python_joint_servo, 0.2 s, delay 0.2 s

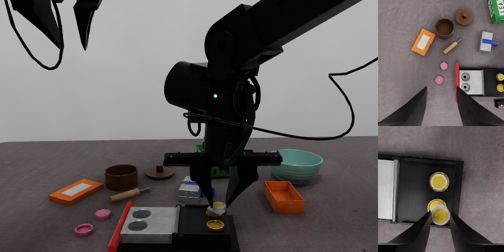R joints 49 95 67 -51 11 49, 243 -76 75, 24 1 -97, -2 -100 -1, 22. L joints -41 90 115 -90 -18 -32, 278 139 314, 49 -4 -87, -8 -100 -1, 34. Camera -224 4 307, 97 -7 -23, -7 -100 0
right.servo_j([0.848, 1.664, 1.174, -0.896, 0.192, 0.847])
right.gripper.move(0.022)
left.servo_j([-0.724, 1.575, 2.006, -1.564, -0.318, -0.557])
left.gripper.move(0.034)

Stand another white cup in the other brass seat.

right.servo_j([0.872, 1.686, 1.155, -0.858, 0.215, 0.879])
right.gripper.move(0.021)
